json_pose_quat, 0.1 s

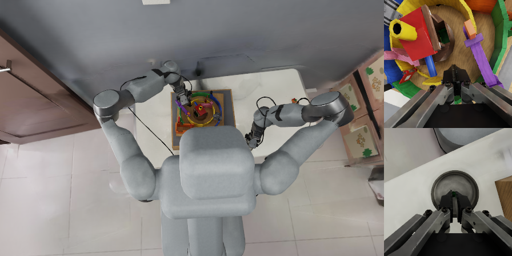R 235 -311 14, -25 9 -96, 33 94 0, 8. L 475 39 146, -17 -29 -94, -28 93 -24, 0. Camera -43 50 1316, 31 -1 -95, -5 -100 0
{"right": {"position": [0.235, -0.311, 0.014], "rotation": [0.131, -0.168, -0.977, -0.024], "gripper": 0.008}, "left": {"position": [0.475, 0.039, 0.146], "rotation": [0.106, 0.130, -0.976, 0.137], "gripper": 0.000}}

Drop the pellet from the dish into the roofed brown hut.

{"right": {"position": [0.236, -0.310, 0.014], "gripper": 0.005}, "left": {"rotation": [0.106, 0.131, -0.976, 0.137]}}
